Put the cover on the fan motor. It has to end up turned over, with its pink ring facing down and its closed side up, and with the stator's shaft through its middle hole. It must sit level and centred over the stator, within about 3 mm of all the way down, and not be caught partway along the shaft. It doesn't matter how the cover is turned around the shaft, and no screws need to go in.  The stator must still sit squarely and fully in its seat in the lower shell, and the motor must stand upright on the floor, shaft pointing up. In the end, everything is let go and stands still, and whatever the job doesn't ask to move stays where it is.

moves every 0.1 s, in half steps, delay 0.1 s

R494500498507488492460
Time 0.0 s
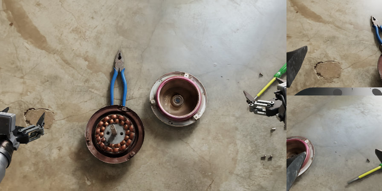C572 R585741340470558576592498538101e621675196 L424741321512558581599498486102e432683172

R486502495511476485460
R485510489511470481460
R485512489511470481460
R487512489513472481460
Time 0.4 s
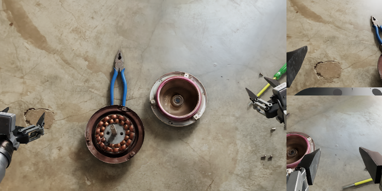C572 R582741340464555575584484552055e625672198 L424741321512558581599498486102e432683172

R487512489515472481471
R487514487513472481487
R489516487513472481500
R489514489515472483500
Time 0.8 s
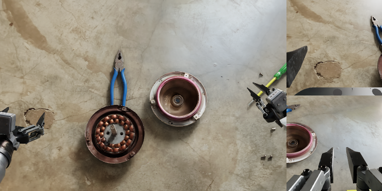C572 R579742338456552573568467565020e631668201 L424741321512558581599498486102e432683172

R489516489517472483500
R489516489517472483500
R489516489517474483500
R491516491519474483500
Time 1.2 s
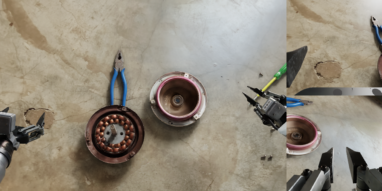C572 R576744336447549569549450572020e634666205 L424741321512558581599498486102e432683172

R491518491519474483500
R493520491519474483500
R493520489519474485500
R495526488519474485500
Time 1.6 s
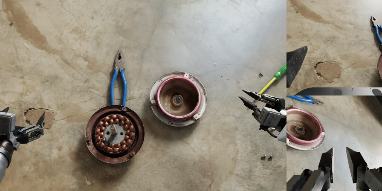C572 R573747334440546565527435571020e635667209 L424741321512558581599498486102e432683172

R495530488521474485500
R495532488521474485500
R495536488521476487500e504506532
R495538490521476487500e505504538
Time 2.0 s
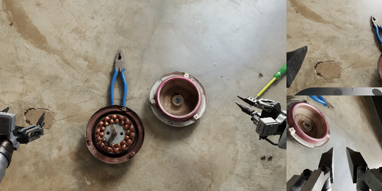C572 R571752331432542560506422562020e634669213 L424741321512558581599498486102e432683172

R495544486521474485500
R495544488523476488500
R493548489523478490500e497512548
R493554491523478490500e498510562
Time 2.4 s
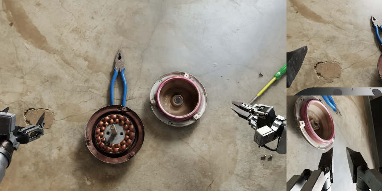C572 R569759329425539554488412547020e633672220 L424741321512558581599498486102e432683172

R493560489523474488500
R490566495521478491500
R490562501517484493500
R494556504513488493500e480516561
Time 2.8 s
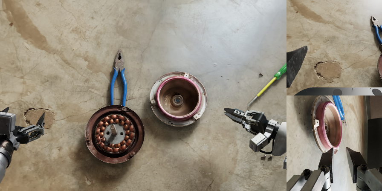C572 R566770327419535546475407528020e630676231 L424741321512558581599498486102e432683172

R498536502508494497500e493502550
R498532500504494496500
R498530500504494496500
R496526504504496498500
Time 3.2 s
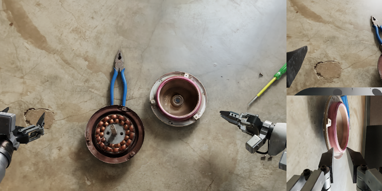C572 R564777328417535544472406521020e626679240 L424741321512558581599498486102e432683172

R498522502504498498500
R500520500
R498516500502498498500e492502524
R498516502504496498500e492500528
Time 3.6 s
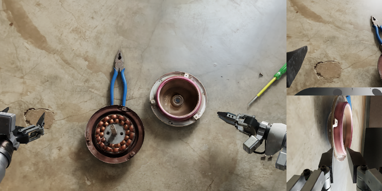C572 R563781328417534544471406517020e623681243 L424741321512558581599498486102e432683172

R498516500504496498500
R500514500
R500508498
hold
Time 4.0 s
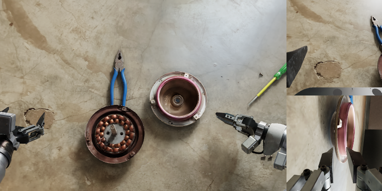C572 R563783328416534543470406515020e621682247 L424741321512558581599498486102e432683172

hold
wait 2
R481514509
R467524516
R471518514
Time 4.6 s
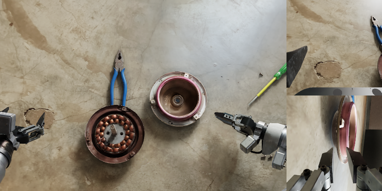C572 R560785329416534543470406515020e619683248 L424741321512558581599498486102e432683172

R481514513
R483514513
R479510511
R485508509
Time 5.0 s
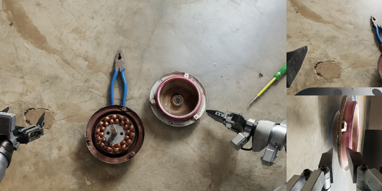C572 R555788332416533543470406515020e613686251 L424741321512558581599498486102e432683172

R489508507
R487506507e493498516
R490506505e495498516
R490508503
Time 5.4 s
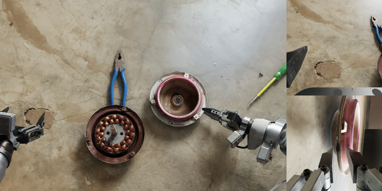C572 R552789333416533543470406515020e611687253 L424741321512558581599498486102e432683172

R490508505
R489504507
R496502504
hold
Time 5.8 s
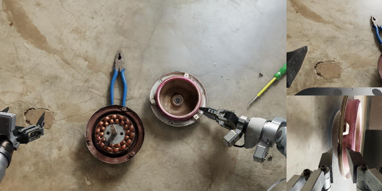C572 R550790334416534543470406515020e609687255 L424741321512558581599498486102e432683172

hold
hold
R498502500500498500479
R496502502500498500479
R498502502500500500488
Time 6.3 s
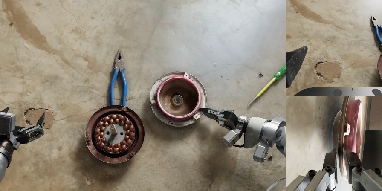C572 R550790334416534542470406515010e609687255 L424741321512558581599498486102e432683172

R498502502500500498493
R496492502495502492493
R494484502489504483493
R486476495480508493492
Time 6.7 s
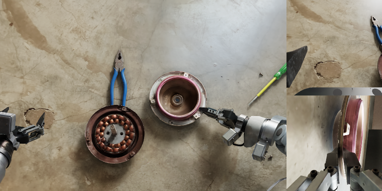C572 R550790335418539543466408518009e613686253 L424741321512558581599498486102e432683172

R482474493472512504492
R482476495469516508492e531482480
R482476497469518508492e529480486
R482476499469518510492
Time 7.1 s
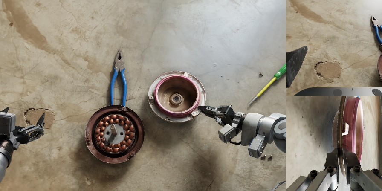C572 R548786335422547542470414540009e621682247 L424741321512558581599498486102e432683172

R484476501471518510492
R484478505471520510492
R483478507471522510492
R485476509473522512492e514488497
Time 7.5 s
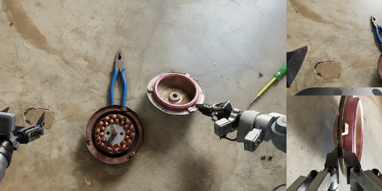C572 R545782335425551543483424563009e625680244 L424741321512558581599498486102e432683172

R485474511473522512492e514488501
R483470515473520512492
R481466519475522512492
R483466521477524514492
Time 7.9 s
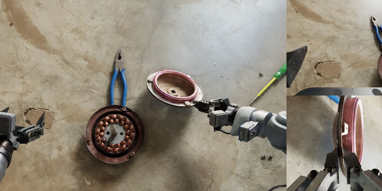C572 R542778337428554543501438579009e627678243 L424741321512558581599498486102e432683172

R486468523477524514492
R490470527477524514492
R492470530477526516492
R494472530477526516492
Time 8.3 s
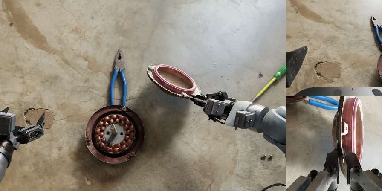C572 R539773341430555545521455587009e627678241 L424741321512558581599498486102e432683172

R498474530477526516492
R500478530477526516492
R502480528477526516492
R504482526477526516492
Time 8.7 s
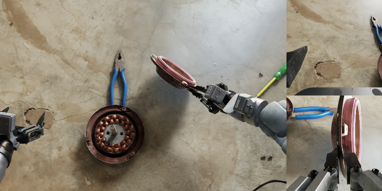C572 R538768346432555548541475587009e625680241 L424741321512558581599498486102e432683172

R506484526477524516492
R506486526479524517492
R508488527479526517492
R510490527477526518492
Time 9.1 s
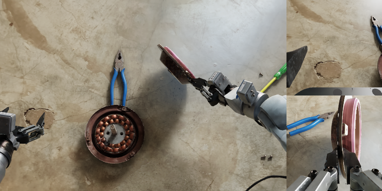C572 R539764351433555551558495581008e623682240 L424741321512558581599498486102e432683172

R512490527477526518492
R514492525477526518492
R514492525479524519492
R516494525479524519492
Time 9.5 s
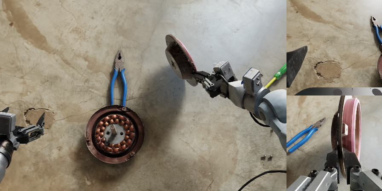C572 R541762356435554554571517568008e620684239 L424741321512558581599498486102e432683172

R516494525477526518492
R516494525479526519492
R516496525479524519492
R520498523479524519492
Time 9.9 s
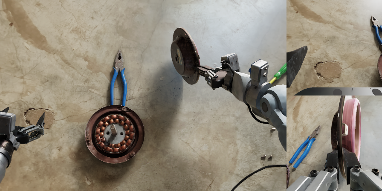C572 R543760361437554556578538550008e617687238 L424741321512558581599498486102e432683172

R520500523479526519492
R520500523479526521492
R521502521477524520492
R519502519477524520492
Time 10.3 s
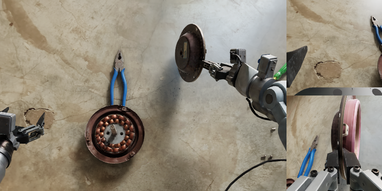C572 R547760365440555558578556529008e612690238 L424741321512558581599498486102e432683172

R519502519479524521492
R519502519478524523493e501498510
R519502519478524523493e509494515
R517504517481522519493
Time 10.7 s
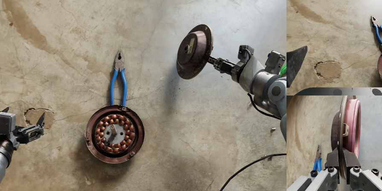C572 R551760369441555559570571505008e609691239 L424741321512558581599498486102e432683172

R517502517481522521493
R519502519478522523493e497500514
R519502519478522523493e507494517
R519502519479522521493
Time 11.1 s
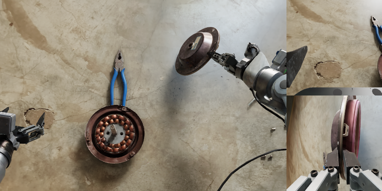C572 R554761372442555560557580483008e608692241 L424741321512558581599498486102e432683172

R519500519479522521493
R517498517483520519493e505494514
R517498515485516517493e519488515
R511494509491508507493
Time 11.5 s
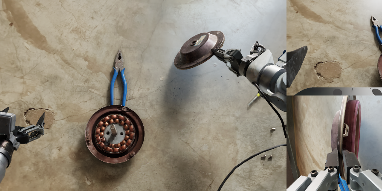C572 R557761375442555561540584463008e607691243 L424741321512558581599498486102e432683172

R506488506
R502478506504500502493e534480504
R502468506508500507493e544474505
R499462508513500509493
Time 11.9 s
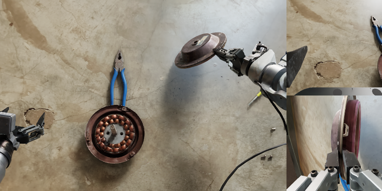C572 R559761374442555561537584460008e611689244 L424741321512558581599498486102e432683172

R489452511517500513493
R489460509515500513493e524484504
R497466510511500511493e529478510
R501476510508500507493
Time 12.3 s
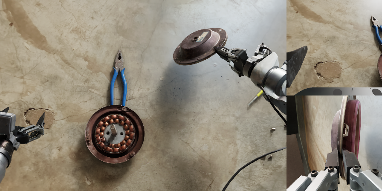C572 R558756374439546564531589467008e616687243 L424741321512558581599498486102e432683172

R497480512506500504493
R495480514
R495480514
R495478514
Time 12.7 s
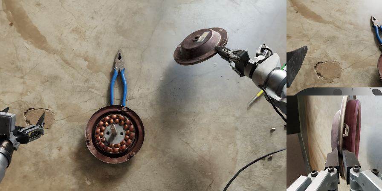C572 R559756374438545565531590468008e618685243 L424741321512558581599498486102e432683172

R495478514
R497482510
R498488506
R498492504
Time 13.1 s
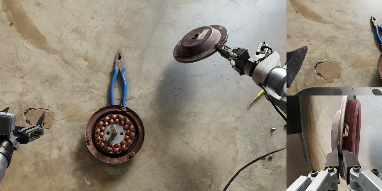C572 R558754375438543565530590469008e618685244 L424741321512558581599498486102e432683172

R500494504
R500496502
hold
hold
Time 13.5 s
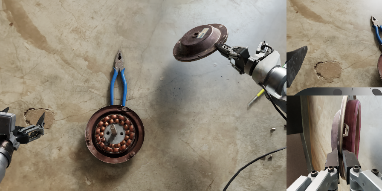C572 R558753376438543566529591469008e618685244 L424741321512558581599498486102e432683172

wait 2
R493494491500498500493
R483488481500496500493
R468480464502492502493
R459476453502490502493e535476484
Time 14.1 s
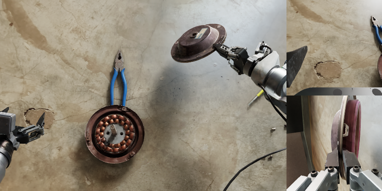C572 R556751374436542565529591470008e619684242 L424741321512558581599498486102e432683172

R454472447502488502493e541470487
R450472444504484502493
R450478446502486504493
R454480447502488502493
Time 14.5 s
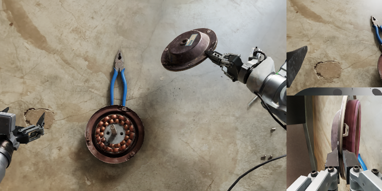C572 R547745364430539561529592475008e625680239 L424741321512558581599498486102e432683172

R454478445502488502493e529476492
R456482447502486502493e528474498
R452482447502486502493
R450482444502486504493
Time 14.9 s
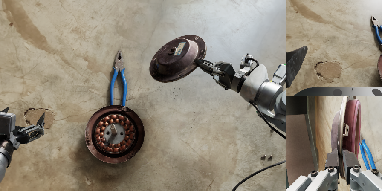C572 R539740355425536556529593479008e629677237 L424741321512558581599498486102e432683172

R452484445502486504493
R452488445502486504493e516482501
R452490443502486502493e518480503
R454490445502486502493
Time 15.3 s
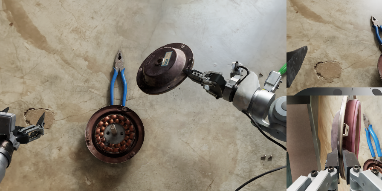C572 R530737345420533549528594483008e631675236 L424741321512558581599498486102e432683172

R452488445502486504493
R450494440502486504493
R452498443502486504493
R450500442500484506493e503496510
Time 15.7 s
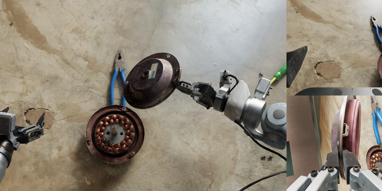C572 R521734335415530543527595488008e632674236 L424741321512558581599498486102e432683172

R448502440500484506493e503496514
R452504445502486504493
R452506445502484504493
R450508442502484506493
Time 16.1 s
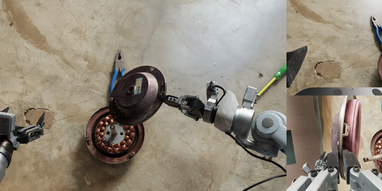C572 R511734325410526534525596491008e632674237 L424741321512558581599498486102e432683172

R454512447500484506493
R457528449500484504493e488510525
R461536453502484504493e486510533
R467536458500484504493
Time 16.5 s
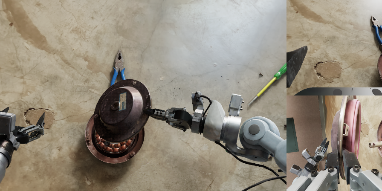C572 R502736315405521524521598496008e629676240 L424741321512558581599498486102e432683172

R478530470498490502493
R489530483500492502493
R495534490500492502493e488504531
R497536492498494500493e492500536
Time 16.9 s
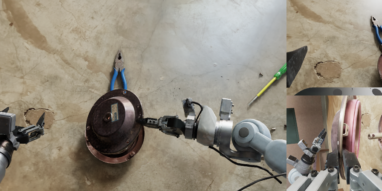C572 R498741310403519517518598498008e626679243 L424741321512558581599498486102e432683172

R500534494498494500493
R500526494
R498524494
R499522492e497498520
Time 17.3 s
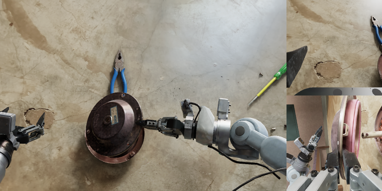C572 R498745310403518514518598498008e624679248 L424741321512558581599498486102e432683172

R498520494e498494524
R500522494
R502518494
R500512494
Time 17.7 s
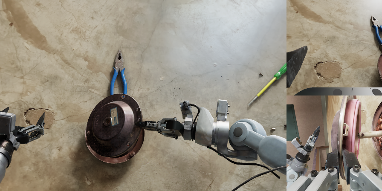C572 R498748310403518514518598498008e623679251 L424741321512558581599498486102e432683172

R498506494
R498506494
R498506494
R498506494
R498504496
R498502496
